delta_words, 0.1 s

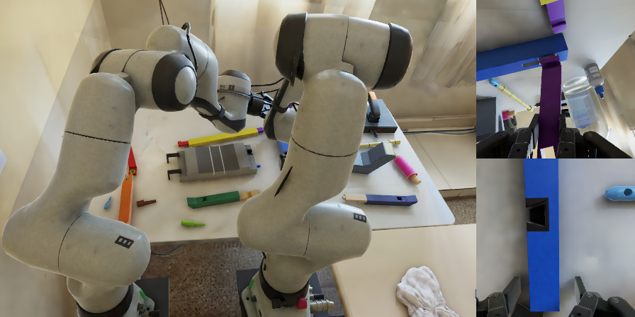R 265 909 765, 0 100 0, 98 0 20, 66. L 212 799 959, 83 48 29, -19 -25 95, 26. Camera 922, 5 74 67, 100 -7 0

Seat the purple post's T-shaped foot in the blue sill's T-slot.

R left 1 up 2 near 1 tipaway 0 close 42 L close 26
